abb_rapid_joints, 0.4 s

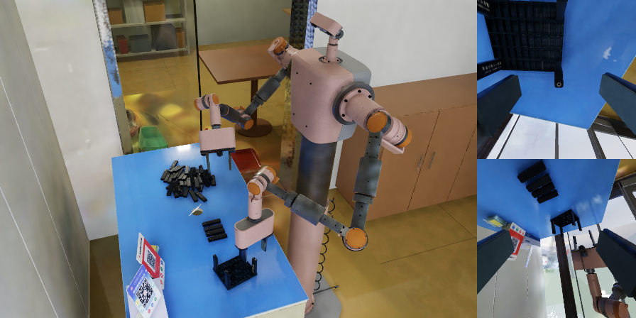R joints 138 -96 -109 -83 47 96 154, 469 26 230, 15 69 -70, -93 35 14, 78. L joints -125 -56 140 -108 -49 104 21, 459 387 109, -1 1 -100, -96 -28 1, 77. Camera 825 1243 1141, -28 -78 -56, -94 34 0
T_ROB_R: MoveAbsJ [137.6,-96.0,-109.0,-82.6,47.2,95.9,153.7], vmax, fine, tool0;
T_ROB_R: g_MoveTo 78.0;
T_ROB_L: MoveAbsJ [-125.0,-56.1,140.1,-107.6,-49.0,103.7,21.4], vmax, fine, tool0;
T_ROB_L: g_MoveTo 76.7;

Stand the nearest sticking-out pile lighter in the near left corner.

T_ROB_L: MoveAbsJ [-125.4,-56.0,139.9,-107.9,-49.4,104.1,21.2], vmax, fine, tool0;
T_ROB_L: g_MoveTo 77.8;
